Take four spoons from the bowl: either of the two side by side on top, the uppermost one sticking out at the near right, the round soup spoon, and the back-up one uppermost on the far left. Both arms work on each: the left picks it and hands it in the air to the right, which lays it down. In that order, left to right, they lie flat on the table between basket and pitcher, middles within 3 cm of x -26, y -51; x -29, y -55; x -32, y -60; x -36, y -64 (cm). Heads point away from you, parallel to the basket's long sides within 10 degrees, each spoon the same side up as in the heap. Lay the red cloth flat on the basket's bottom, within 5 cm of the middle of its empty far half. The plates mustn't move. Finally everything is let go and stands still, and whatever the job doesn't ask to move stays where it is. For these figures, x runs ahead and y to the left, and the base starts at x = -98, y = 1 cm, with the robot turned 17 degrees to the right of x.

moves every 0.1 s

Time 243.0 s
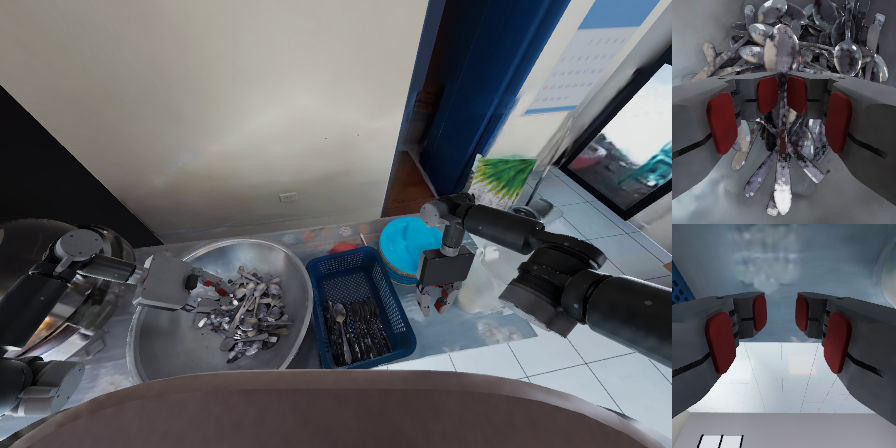C551 R583702318504595469599500513036e590580296 L405697328553584512521500402012e364606259 E500550

hold
hold
hold
hold
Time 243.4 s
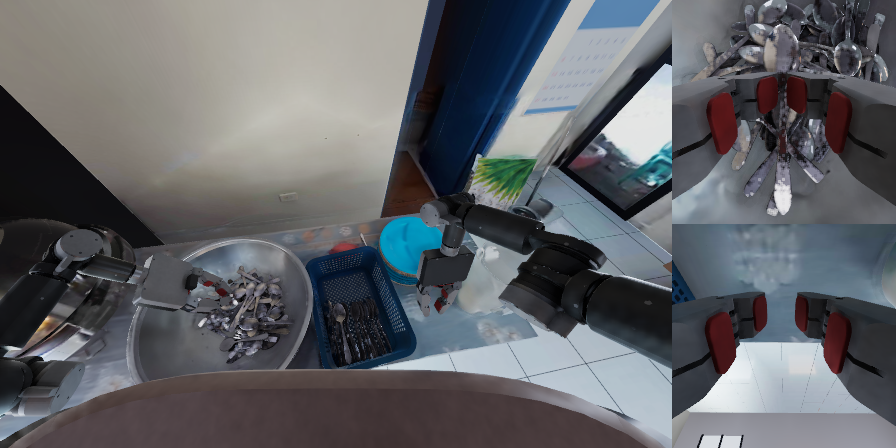C551 R583702318504595469599500513038e590580296 L405697328553584512521500402012e364606259 E500550

hold
hold
hold
hold
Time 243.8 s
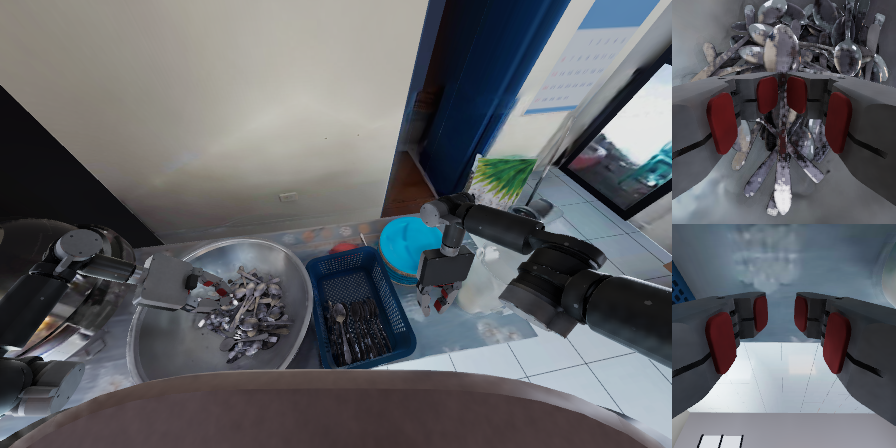C551 R583702318504595469599500513036e590580296 L405697328553584512521500402012e364606259 E500550

hold
hold
hold
hold
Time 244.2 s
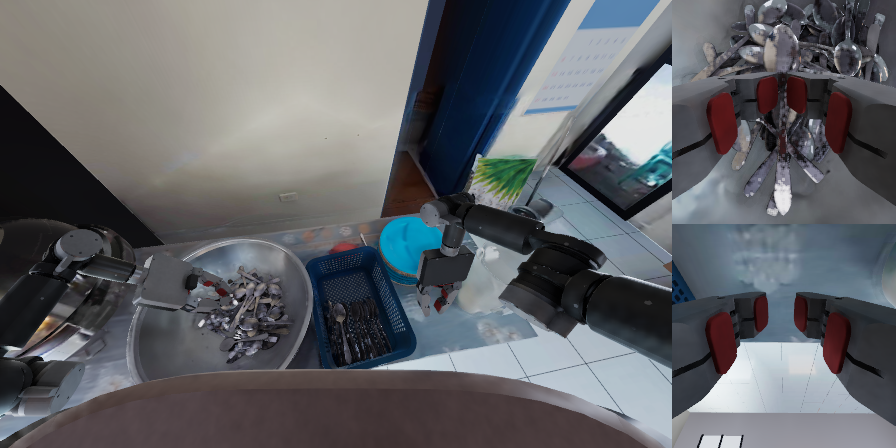C551 R583702318504595469599500513034e590580296 L405697328553584512521500402012e364606259 E500550

hold
hold
hold
hold
